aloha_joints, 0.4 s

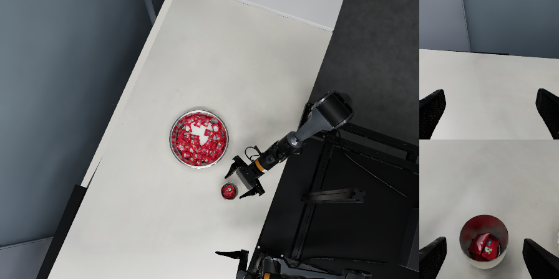R joints 59 100 -37 0 -21 4, 212 63 104, 41 67 -62, 83 -56 -6, 83. L joints 17 24 -45 -3 46 3, 190 335 339, 92 12 -37, 13 -99 -1, 100. Camera 282 164 1463, 6 -16 -98, -93 -35 0
[0.304, 0.426, -0.777, -0.047, 0.801, 0.049, 1.00, 1.037, 1.743, -0.648, -0.005, -0.372, 0.072, 0.83]

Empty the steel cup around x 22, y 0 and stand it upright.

[0.304, 0.426, -0.777, -0.047, 0.801, 0.049, 1.00, 1.040, 1.792, -0.536, 0.005, -0.719, -0.009, 1.00]
